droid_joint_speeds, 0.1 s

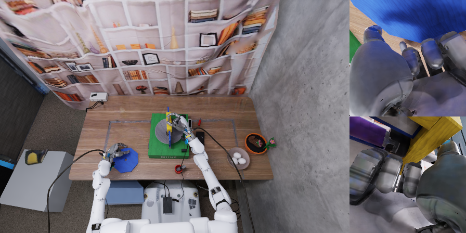R joints -41 -16 -26 -77 27 25 16, 608 13 298, 2 97 23, -100 0 7, 34, tips -52 -141 232, -48 -182 231, -19 -137 132, 1 -142 128, 18 -151 119. L joints 73 29 -11 -107 20 16 -26, 500 327 28, 10 -56 -82, 74 59 -31, 45, tips -83 137 223, -82 193 223, -42 139 132, -21 145 131, -2 149 119. Camera 58 -13 1304, 49 -2 -87, -1 -100 1

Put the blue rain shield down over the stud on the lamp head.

[0.00, 0.00, 0.00, 0.00, 0.00, 0.00, 0.00, 0.61, 0.000, 0.000, 0.000, 0.000, 0.000, 0.000, 0.000, 0.000, 0.000, 0.000, 0.000, 0.000, 0.000, 0.000, 0.000, 0.13, -0.02, -0.03, -0.06, 0.00, -0.04, 0.04, 0.49, 0.000, 0.000, 0.000, 0.000, 0.000, 0.000, 0.000, 0.000, 0.000, 0.000, 0.000, 0.000, 0.000, 0.000, 0.000]
